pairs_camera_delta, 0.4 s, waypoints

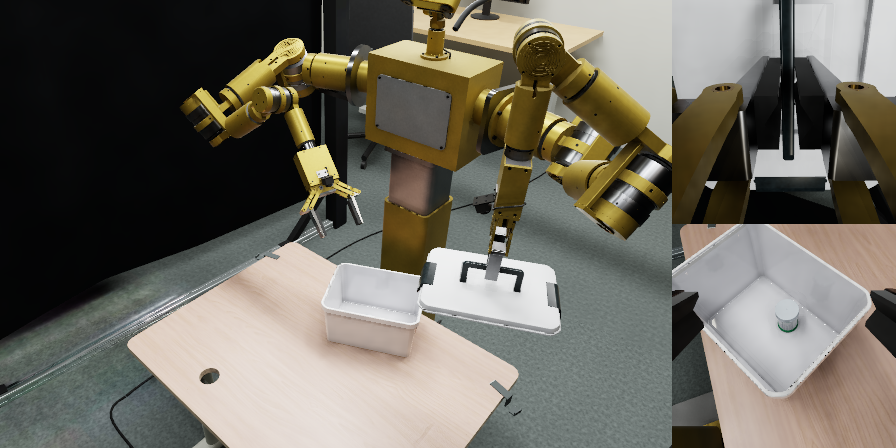R 17 21 1282, 38 91 -14, -88 31 -37, 90. L 279 79 922, -1 82 57, 28 -54 79, 7. Camera 1000, 0 -83 -56

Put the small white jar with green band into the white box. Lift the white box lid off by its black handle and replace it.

R: position x=-27 y=-40 z=+3 rotation rx=-4.2 ry=-6.0 rz=-6.0 grip=+1 | L: position x=+0 y=+0 z=+0 grip=-7
